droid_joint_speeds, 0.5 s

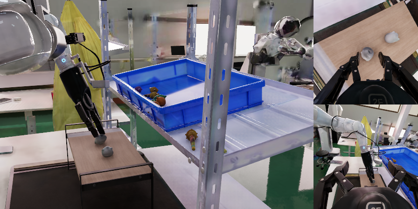R joints 65 -36 -21 76 -42 -82 9, 379 -43 543, 16 98 -12, 98 -14 16, 94. L joints -91 48 66 -77 96 65 -91, 503 139 225, 32 -42 -85, -50 -84 22, 50. Camera 349 -890 620, 32 91 -27, 94 -33 0

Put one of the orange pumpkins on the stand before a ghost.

[0.00, 0.00, 0.00, 0.00, 0.00, 0.00, 0.00, 0.00, -0.62, 0.20, 0.01, 0.03, 0.07, 0.47, -0.53, 0.56]
